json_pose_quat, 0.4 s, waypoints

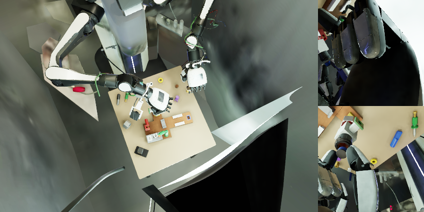R 408 -4 154, -33 29 -90, -68 -74 1, 15, tips 44 94 64, 45 52 70, 22 75 5, 35 74 -9, 46 75 -28. L 343 186 101, -9 -70 -71, 99 -2 -10, 26, tips 39 -100 72, 39 -48 74, 22 -73 14, 36 -74 -2, 51 -73 -16. Camera 766 -135 1452, -26 10 -96, 37 93 0
{"right": {"position": [0.408, -0.004, 0.154], "rotation": [0.078, -0.908, 0.355, 0.210], "gripper": 0.015, "thumb": [0.044, 0.094, 0.064], "index": [0.045, 0.052, 0.070], "middle": [0.022, 0.075, 0.005], "ring": [0.035, 0.074, -0.009], "little": [0.046, 0.075, -0.028]}, "left": {"position": [0.343, 0.186, 0.101], "rotation": [0.233, 0.648, 0.659, -0.304], "gripper": 0.026, "thumb": [0.039, -0.100, 0.072], "index": [0.039, -0.048, 0.074], "middle": [0.022, -0.073, 0.014], "ring": [0.036, -0.074, -0.002], "little": [0.051, -0.073, -0.016]}}

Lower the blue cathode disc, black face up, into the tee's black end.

{"right": {"position": [0.409, -0.001, 0.157], "rotation": [0.078, -0.909, 0.352, 0.208], "gripper": 0.004}, "left": {"position": [0.315, 0.208, 0.065], "rotation": [0.143, 0.714, 0.657, -0.196], "gripper": 0.032}}
